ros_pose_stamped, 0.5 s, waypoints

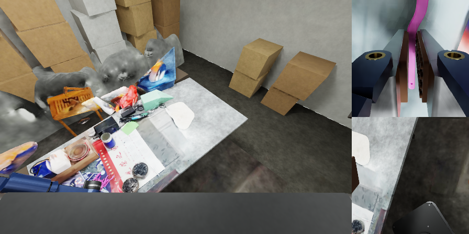R 249 -508 739, 57 -1 -82, -51 -79 -34, 75. L 104 366 35, 0 1 -100, 66 76 0, 5. Base. Camera 23 1 1049, 63 0 -78, 0 -100 0
right_pose: {position: {x: 0.2494, y: -0.5082, z: 0.7386}, orientation: {x: -0.902, y: 0.314, z: -0.281, w: 0.093}}
right_gripper: {position: 0.0752}
left_pose: {position: {x: 0.1039, y: 0.3655, z: 0.0346}, orientation: {x: -0.350, y: -0.937, z: -0.004, w: 0.003}}
left_gripper: {position: 0.0053}
base: {forward: 0.0000, left: 0.0000, turn_left: 0.000}

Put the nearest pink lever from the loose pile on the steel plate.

right_pose: {position: {x: 0.2492, y: -0.5084, z: 0.7385}, orientation: {x: -0.902, y: 0.315, z: -0.281, w: 0.093}}
left_pose: {position: {x: 0.0987, y: 0.3630, z: 0.0235}, orientation: {x: -0.355, y: -0.935, z: -0.004, w: 0.003}}
left_gripper: {position: 0.0186}
